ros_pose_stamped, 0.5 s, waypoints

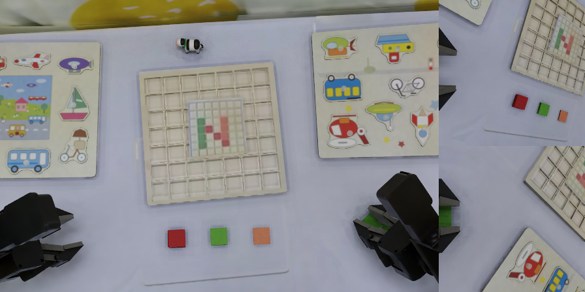R 222 -225 31, 38 32 -87, 63 -78 -1, 24. L 219 220 71, 17 -48 -86, -94 -34 0, 35. Camera 158 5 837, 23 -1 -97, -4 -100 0
right_pose: {position: {x: 0.2220, y: -0.2248, z: 0.0312}, orientation: {x: -0.911, y: -0.322, z: -0.241, w: 0.091}}
right_gripper: {position: 0.0236}
left_pose: {position: {x: 0.2192, y: 0.2203, z: 0.0713}, orientation: {x: 0.790, y: -0.553, z: 0.215, w: 0.150}}
left_gripper: {position: 0.0353}

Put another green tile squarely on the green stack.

right_pose: {position: {x: 0.2163, y: -0.1088, z: 0.0456}, orientation: {x: -0.794, y: -0.550, z: -0.212, w: 0.149}}
right_gripper: {position: 0.0167}
left_pose: {position: {x: 0.2192, y: 0.2203, z: 0.0714}, orientation: {x: 0.790, y: -0.554, z: 0.215, w: 0.150}}
left_gripper: {position: 0.0352}
